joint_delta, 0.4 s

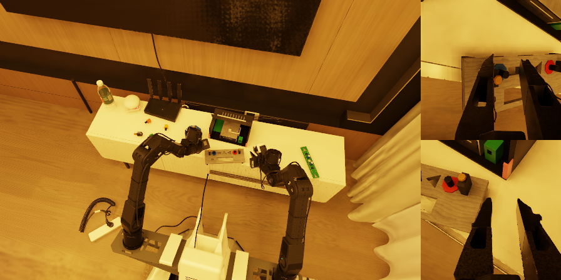R joints 22 107 -54 -47 6 -13, 472 -120 99, 71 47 -52, 54 -84 -2, 19. L joints -27 103 -64 -19 8 -41, 463 129 95, 63 -31 -72, 23 -80 55, 19. Camera -202 -51 1320, 49 12 -86, 24 -97 1

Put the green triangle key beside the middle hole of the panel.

R630567327706254607501 L593460547500409360501
